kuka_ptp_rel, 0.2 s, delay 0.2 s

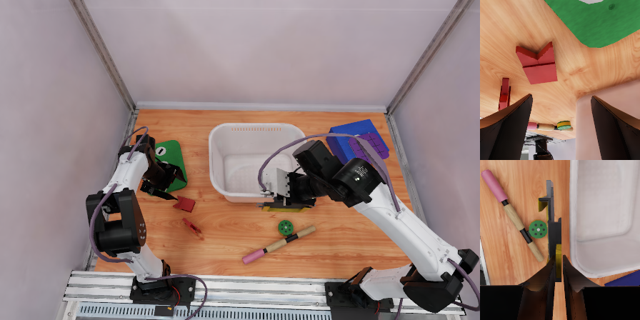R joints 45 83 95 -71 -14 -45, 215 -70 265, 18 52 -84, 98 0 21, 6. L joints 9 100 72 -58 11 -61, 314 293 79, 8 -19 -98, 94 -32 14, 65. Camera -89 48 970, 51 3 -86, 3 -100 -1

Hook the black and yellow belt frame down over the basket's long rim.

R: PTP_REL {A1 0.12, A2 0.06, A3 0.04, A4 0.05, A5 0.08, A6 0.17}
R: GRIP(0.0)
L: PTP_REL {A1 0.04, A2 0.17, A3 -0.29, A4 -0.16, A5 -0.22, A6 -0.08}
L: GRIP(65.6)
